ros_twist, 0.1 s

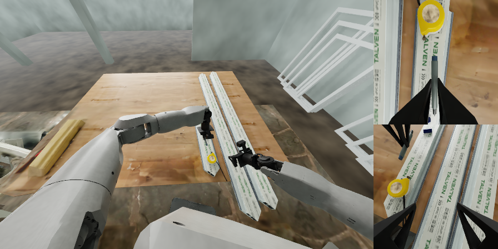R 461 -176 123, 49 36 -80, 59 -81 0, 87. L 558 25 95, -31 -13 -94, -40 91 0, 13. Base. Head 12 53. Camera 148 72 774, 59 13 -79, 21 -98 0

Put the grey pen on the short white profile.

right_twist: {linear: {x: 0.000, y: 0.000, z: 0.000}, angular: {x: 0.00, y: 0.00, z: 0.00}}
right_gripper: {position: 0.088}
left_twist: {linear: {x: 0.011, y: -0.051, z: -0.016}, angular: {x: -0.06, y: 0.00, z: -0.11}}
left_gripper: {position: 0.000}
cmd_vel: {linear: {x: 0.000, y: 0.000}, angular: {z: 0.00}}
head: {pan: 0.00, tilt: 0.00}
